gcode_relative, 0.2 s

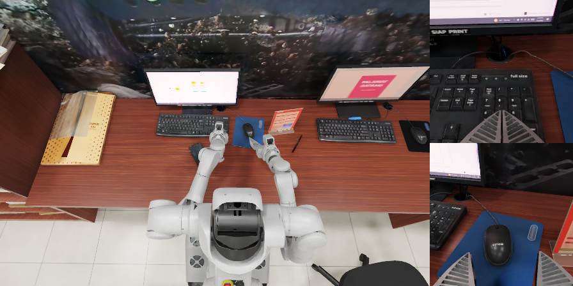R 521 -160 111, 80 18 -57, 22 -98 0, 78. L 623 51 43, 77 -3 -64, -5 -100 0, 0. Camera -140 40 1302, 47 3 -88, 2 -100 -2

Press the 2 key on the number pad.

T1 G91 G1 X0.0 Y0.0 Z0.0 A0.0 B0.0 C0.0 S80.5
T2 G91 G1 X-0.8 Y-0.3 Z-4.4
